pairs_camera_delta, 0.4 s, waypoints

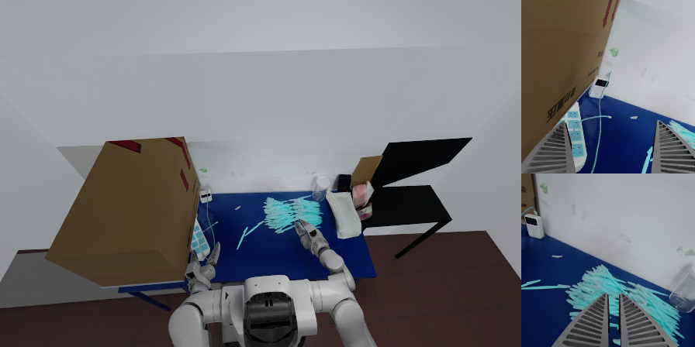R 196 254 1208, -30 -34 89, 88 -47 11, 14. L -261 360 1123, -7 -51 85, 93 -34 -12, 119. Camera 1303, -1 -62 -79

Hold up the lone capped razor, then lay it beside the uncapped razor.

R: position x=-55 y=-31 z=+28 rotation rx=-5.3 ry=-0.7 rz=-25.5 grip=+1 | L: grip=+1
